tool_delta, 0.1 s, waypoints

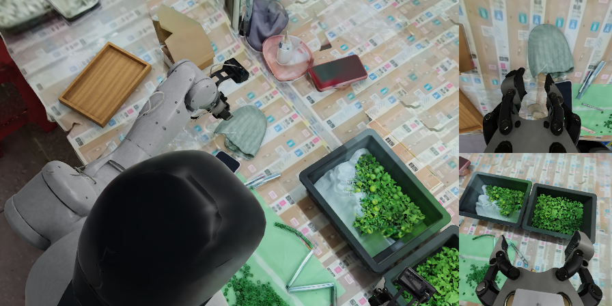R 374 1212 240, 57 58 58, 73 -3 -68, 121. L -15 1354 774, 30 92 23, 65 -2 -76, 37. Camera 1451, 0 90 43, 100 0 0

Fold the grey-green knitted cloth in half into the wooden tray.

L499494523501498499499
